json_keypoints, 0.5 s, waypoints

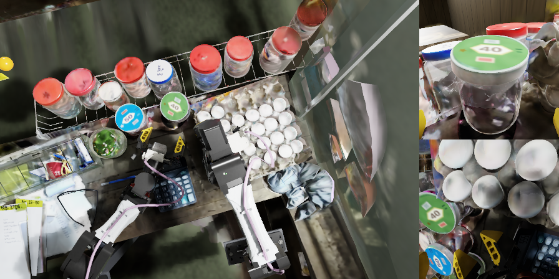R 382 -245 234, 32 10 -94, -92 -20 -33, 93. L 448 -106 101, 84 -53 -13, -53 -85 -1, 94. Camera 350 -231 1235, 4 -1 -100, -24 -97 0
{"right": {"points": [344.2, -256.5, 346.9, 434.4, -233.5, 252.2, 329.6, -255.8, 214.9]}, "left": {"points": [347.8, -42.2, 117.3, 418.0, -153.7, 100.8, 478.7, -57.6, 101.5]}}

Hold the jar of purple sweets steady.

{"right": {"points": [345.6, -257.4, 346.3, 435.4, -233.8, 251.3, 330.1, -257.2, 214.3]}, "left": {"points": [365.3, -52.7, 107.0, 435.3, -164.5, 90.6, 496.5, -67.8, 91.3]}}
